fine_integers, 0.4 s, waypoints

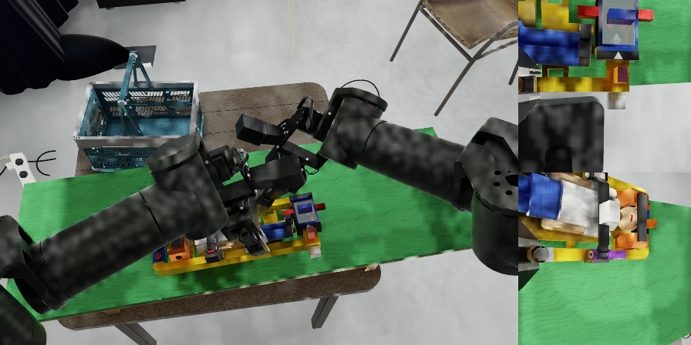R 538 -26 224, -17 58 -79, 97 -5 -24, 16. L 435 -13 249, -24 -33 -91, -97 5 24, 16. Camera 143 37 937, 54 -9 -84, -17 -99 0
53830,-2588,22361,-18952,-16719,-3701,1618,43457,-1277,24855,19199,-19346,847,1612

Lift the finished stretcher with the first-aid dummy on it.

53488,-2724,22361,-18990,-16437,-3376,0,43219,-1282,25136,19085,-19192,595,0
